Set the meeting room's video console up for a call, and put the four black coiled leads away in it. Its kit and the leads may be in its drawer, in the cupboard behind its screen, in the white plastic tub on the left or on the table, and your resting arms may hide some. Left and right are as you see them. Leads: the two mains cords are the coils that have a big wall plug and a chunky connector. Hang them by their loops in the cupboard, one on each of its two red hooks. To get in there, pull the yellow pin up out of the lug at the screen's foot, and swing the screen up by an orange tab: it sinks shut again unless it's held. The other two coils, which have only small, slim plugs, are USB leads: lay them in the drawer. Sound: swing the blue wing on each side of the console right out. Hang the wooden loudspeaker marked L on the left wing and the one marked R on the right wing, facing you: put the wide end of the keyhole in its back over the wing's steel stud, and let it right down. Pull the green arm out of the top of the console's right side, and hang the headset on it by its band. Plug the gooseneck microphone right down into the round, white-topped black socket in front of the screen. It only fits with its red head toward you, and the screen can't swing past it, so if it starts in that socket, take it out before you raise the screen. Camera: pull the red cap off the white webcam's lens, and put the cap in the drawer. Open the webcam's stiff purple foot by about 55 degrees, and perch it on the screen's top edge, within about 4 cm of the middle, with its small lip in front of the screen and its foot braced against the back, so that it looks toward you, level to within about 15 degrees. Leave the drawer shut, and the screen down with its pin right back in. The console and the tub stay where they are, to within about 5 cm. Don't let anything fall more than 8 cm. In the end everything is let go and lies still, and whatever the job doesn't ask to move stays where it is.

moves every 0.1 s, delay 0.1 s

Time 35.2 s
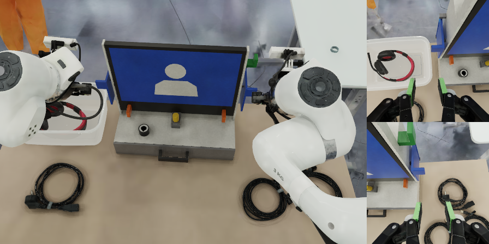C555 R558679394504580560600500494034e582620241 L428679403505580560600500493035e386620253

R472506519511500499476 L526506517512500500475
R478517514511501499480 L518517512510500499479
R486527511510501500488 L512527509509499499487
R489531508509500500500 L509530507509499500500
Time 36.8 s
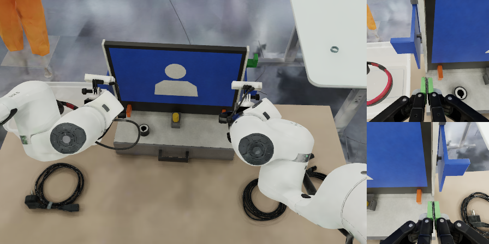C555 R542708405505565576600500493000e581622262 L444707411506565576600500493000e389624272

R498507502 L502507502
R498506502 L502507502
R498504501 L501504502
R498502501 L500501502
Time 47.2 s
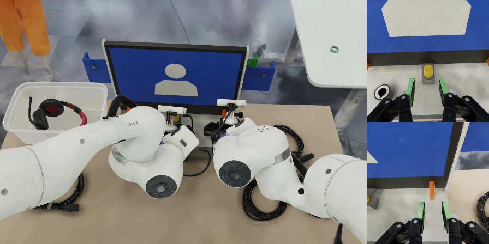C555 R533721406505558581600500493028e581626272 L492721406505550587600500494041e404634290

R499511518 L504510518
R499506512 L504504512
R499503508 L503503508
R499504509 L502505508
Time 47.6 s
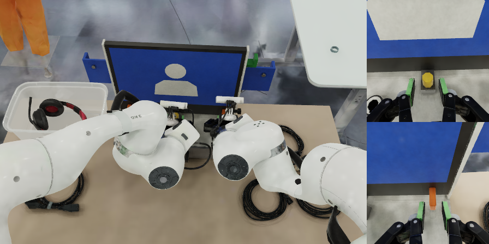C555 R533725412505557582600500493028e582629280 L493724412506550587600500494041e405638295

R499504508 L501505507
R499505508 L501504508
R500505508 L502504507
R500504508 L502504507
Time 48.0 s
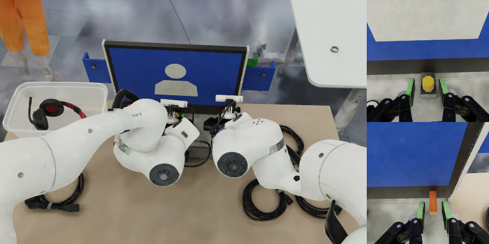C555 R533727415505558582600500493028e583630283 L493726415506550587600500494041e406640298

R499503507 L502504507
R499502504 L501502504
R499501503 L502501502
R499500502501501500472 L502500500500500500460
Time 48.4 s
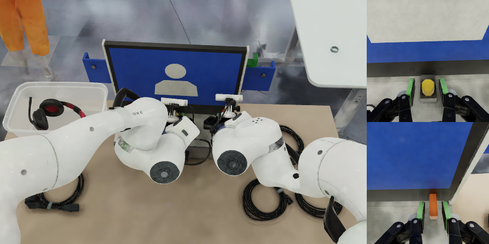C555 R534728416505558582600500493028e583631285 L493727417506550587600500494041e406641299

R499500502501501500472 L501500501500500500460
R499500501500500500475 L500500501500500500462
R500501501500500500483 L500500501500500500471
R500501501500500500487 L501501500500500500480
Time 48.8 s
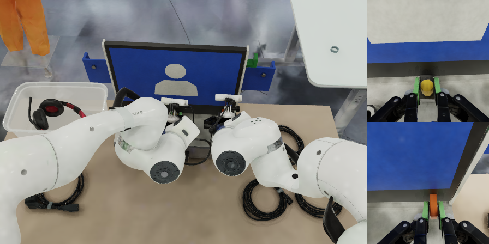C555 R533728417506557582600500493013e583631285 L493727417506550587600500493021e406641299

R500501501500500500487 L501501500500500500480
R500501501500500500487 L500501500500500500480
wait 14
L500493500
L500485500
L500478500
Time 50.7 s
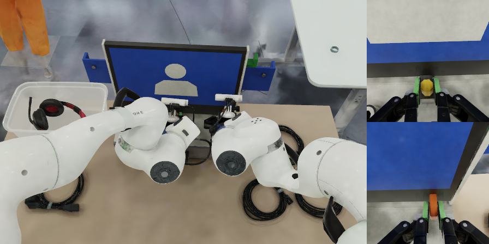C555 R533728417506557582600500493013e583631285 L493727417506550587600500493021e407641299

L500476500
L500479499
L500480499
L500486499
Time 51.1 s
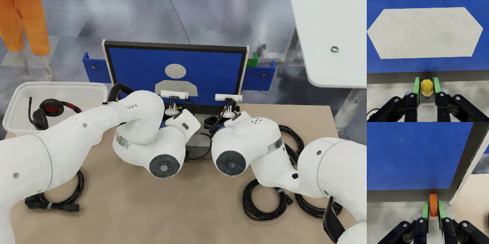C555 R533728417506557582600500493013e583631285 L493718418506550587600500493020e406639296

L500493499
L496499484498500499490
L493495470
L490491461498499499490
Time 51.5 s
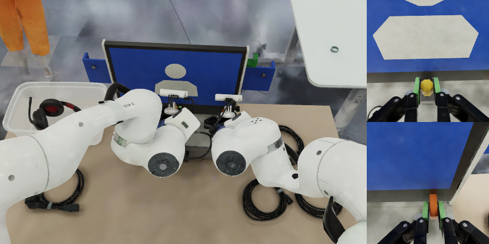C555 R533728417506557582600500493013e583631285 L493717414506551586600499493020e404637294

L480493470496497496490
L470498481492496494490
L464499486490497493490
L480497489494499496490
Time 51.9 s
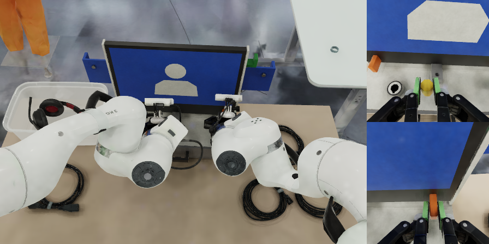C555 R533728417506557582600500493013e583631285 L483715404506557582600492498020e400630283

L482497486495498496490
L477500485493497494490
L465498483491497493490
L478496489495499496490
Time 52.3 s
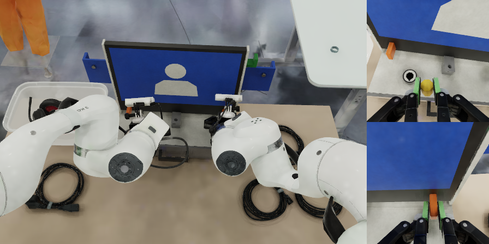C555 R533728417506557582600500493013e583631285 L473716399508565576599484504020e396626277

L482499487494498497490
L478499485492497495490
L464497483491496494490
L477496488495498496490
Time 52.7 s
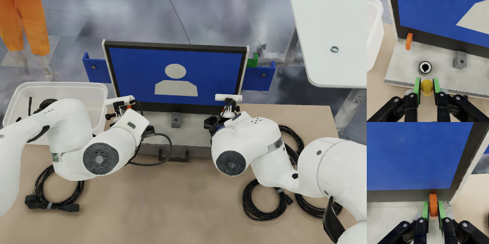C555 R533728417506557582600500493013e583631285 L462716395510572569597477510020e393623269

R499499493498500500490 L483500487494498497490
R499498484496500500490 L478499486492497495490
R499497476495500501490 L464498483491496494490
R499497481 L479497486495498496490
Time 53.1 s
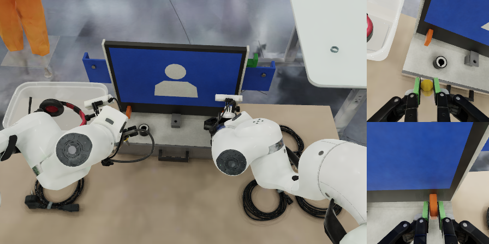C555 R533728414506560580600500493013e583630283 L451716390511578561594472518020e390622262

R499496480497500500490 L485499486494498497490
R499495476495500500490 L478499487492496496490
R498492468494500500490 L465498483490496495490
R499495477496500500490 L480497487494498497490
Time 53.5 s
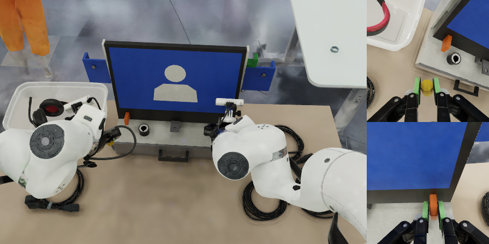C555 R533726405505564577600500493013e582627276 L441716386513584553591469527020e387621255

R499493479496500500490 L484499487494498497490
R498491475495499500490 L477500486492496496490
R498487466494499500490 L465498482490495495490
R499490476496500500490 L481496488495498497490
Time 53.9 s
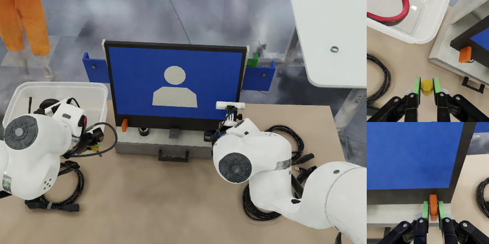C555 R532723398505568573600500493013e580624268 L432717382514588546588468535020e384620250

R499490478496500500490 L486499487494498498490
R498487476494500500490 L479502485491495496490
R498482469494500500490 L469499482490495495490
R498478467494500500490 L480499480491495496490
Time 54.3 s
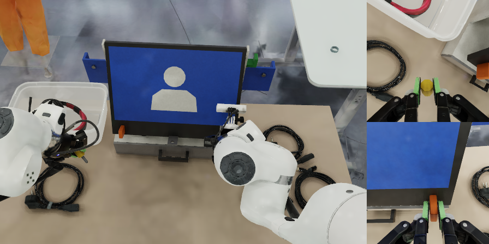C555 R531717387505573568600500493013e578621254 L420717376516592535583469546020e380621245

R498477470494500501490 L492506476490494496490
R498479473493500501490 L496507478490495497490
R498477475494500500490 L504508477491495498490
R498476476494500500490 L515511474490494498490
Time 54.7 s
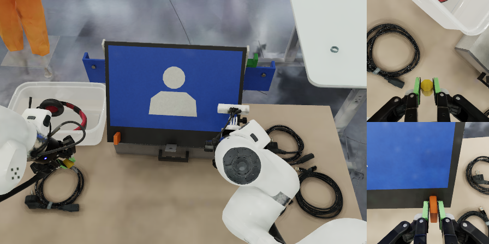C555 R531708376504579561600500493013e577620239 L415720367517596523577472558020e378621242

R498476476494500500490 L522513474491494498490
R499474478494499501490 L521513476492494498490
R499474480494499501490 L521513476492495499490
R499473480493500500490 L525514474491495499490
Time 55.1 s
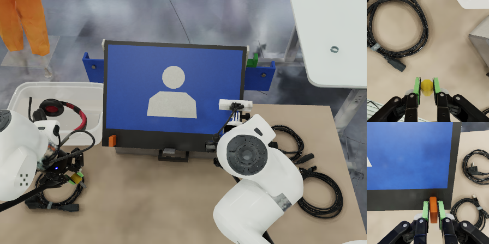C555 R530697369504584555600500493013e580621231 L422726357518598511570480568020e379621241

R499482486496500500490 L515508485494497499490
R499481488496500500490 L514508486495497499490
R499478487495500501490 L518511480493495499490
R499468483493500500490 L525515473491495499490
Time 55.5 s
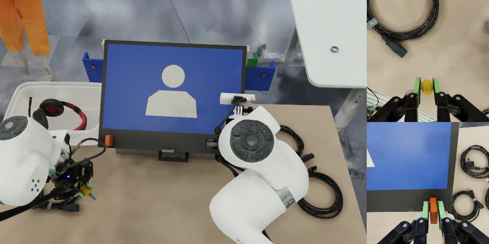C555 R530691365503586550600500493013e582621227 L428730350518598504566485573020e380621242

R499477488496500500490 L516508485495497499490
R499480491496500500490 L513508486495497499490
R499477491495500501490 L518511481493495499490
R499466488493500501490 L525517474491494498490
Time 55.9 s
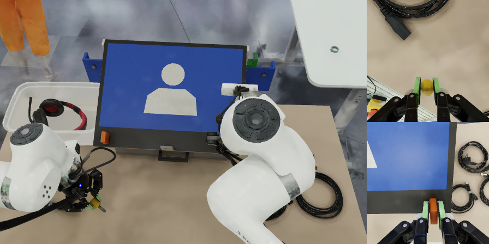C555 R529680361503590544600500493013e583621227 L436735341519598493560494580020e381621244

R499477491496500500490 L516509486495497499490
R499479494496499500490 L505516494498499499490
R500473494494499500490 L503526497
R499464493493500500490 L505535495498499499490
